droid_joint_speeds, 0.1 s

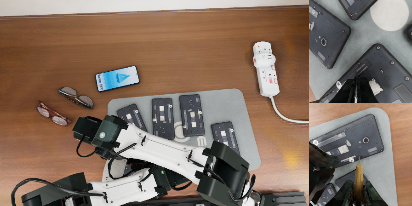R joints 65 119 100 -73 0 -103, 162 110 100, -1 -2 -100, 20 98 -2, 10. L joints -73 94 43 -40 -30 -30, 156 50 24, 48 17 -86, -55 -71 -44, 0. Camera 35 20 886, 34 0 -94, -3 -100 -1

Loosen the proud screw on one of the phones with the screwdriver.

[0.00, 0.01, 0.29, -0.27, 0.01, 0.09, 1.00, 0.00, 0.00, 0.00, 0.00, 0.00, 0.00, 1.00]
